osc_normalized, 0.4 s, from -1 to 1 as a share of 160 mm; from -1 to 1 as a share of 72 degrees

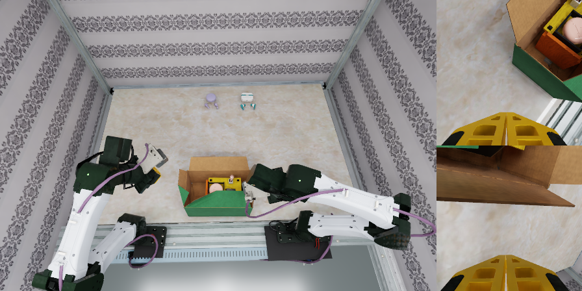R 136 -166 185, 46 3 -89, 87 20 45, 0. L 157 210 230, 34 -44 -83, -79 -62 1, 0. Camera -151 2 956, 49 0 -87, -2 -100 -1

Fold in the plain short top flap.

[0.010, 0.148, 0.044, 0.001, -0.004, -0.002, 1.00, 0.000, 0.000, 0.000, 0.000, 0.000, 0.000, 1.00]
